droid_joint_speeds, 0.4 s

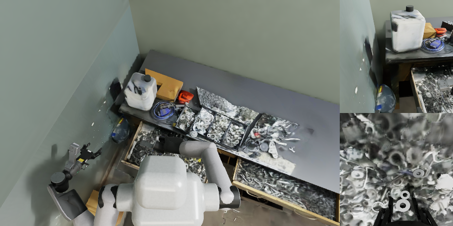R joints 50 -2 -109 -58 77 54 -16, 304 65 -178, 5 2 -100, 90 -43 3, 34. L joints 44 17 -59 -120 -14 25 -69, 268 426 159, 77 -31 -56, -39 -92 -3, 70. Camera -18 -11 1293, 40 0 -91, 0 -100 0

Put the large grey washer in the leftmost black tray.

[0.00, -0.02, -0.01, 0.03, 0.00, 0.00, 0.01, 0.52, 0.00, 0.00, 0.00, 0.00, 0.00, 0.00, 0.00, 0.00]
